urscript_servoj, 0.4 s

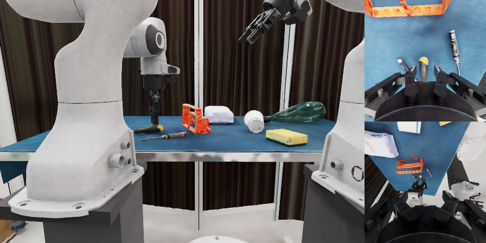R joints 22 -35 -16 -157 39 124 22, 350 -87 308, 2 66 -75, -99 -12 -12, 85. L joints 7 6 -11 -158 5 163 18, 384 214 51, -1 0 -100, -95 -30 1, 44. Camera -413 44 190, 98 9 -18, 9 -100 0
servoj([0.3878, -0.6080, -0.2784, -2.7367, 0.6749, 2.1668, 0.3816]) # right
rq_move(0) # right
servoj([0.1151, 0.1014, -0.1920, -2.7569, 0.0834, 2.8487, 0.3188]) # left
rq_move(123) # left

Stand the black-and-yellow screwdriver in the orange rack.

servoj([0.1070, 0.2072, -0.1513, -2.7391, 0.1478, 2.9428, 0.2801]) # left
rq_move(124) # left
